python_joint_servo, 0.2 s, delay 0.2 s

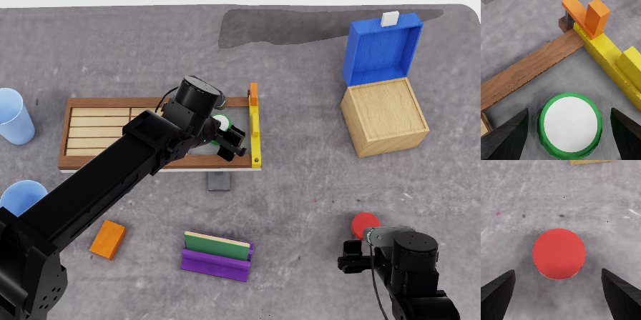R joints 0 35 18 -27 -1 0, 225 -311 64, 70 -1 -72, -1 -100 0, 73. L joints -36 121 102 -31 0 0, 444 -29 126, 51 -39 -76, -61 -79 0, 66. Camera -13 -14 928, 43 -6 -90, -6 -100 4
right.servo_j([0.004, 0.612, 0.311, -0.479, -0.016, -0.006])
right.gripper.move(0.073)
left.servo_j([-0.622, 2.117, 1.779, -0.544, -0.006, 0.006])
left.gripper.move(0.066)

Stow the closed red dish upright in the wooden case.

right.servo_j([0.008, 0.899, 0.241, -0.101, -0.012, 0.002])
right.gripper.move(0.074)
